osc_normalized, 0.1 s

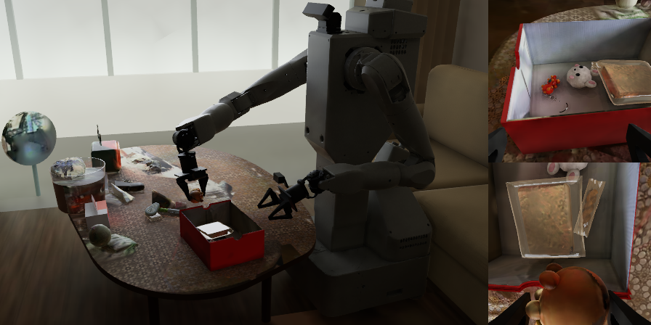R 644 91 163, -14 19 -97, 98 13 -12, 55. L 438 248 138, 92 2 -40, 2 -100 1, 89. Camera 1034 1712 892, -31 -89 -34, -94 33 0

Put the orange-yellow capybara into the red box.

[-0.053, 0.059, -0.013, 0.010, 0.010, 0.019, -0.09, 0.000, 0.000, 0.000, 0.000, 0.000, 0.000, -0.99]
